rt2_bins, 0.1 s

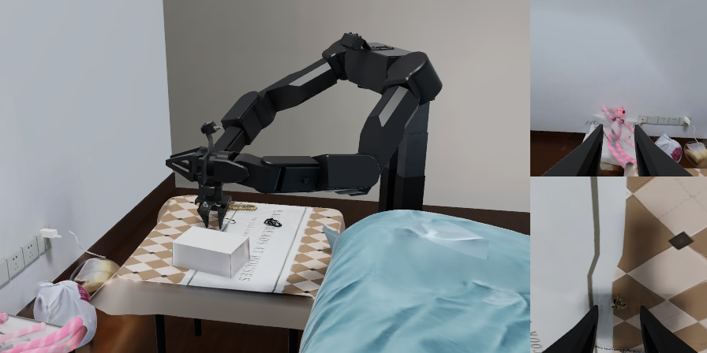R 529 -42 21, 1 -2 -100, 86 -51 1, 40. L 711 299 360, 87 -50 5, -50 -87 0, 30. Camera 977 1693 832, -32 -88 -34, -94 34 0

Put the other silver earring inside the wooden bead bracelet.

0 128 128 127 128 128 128 151 128 128 128 128 128 128 178
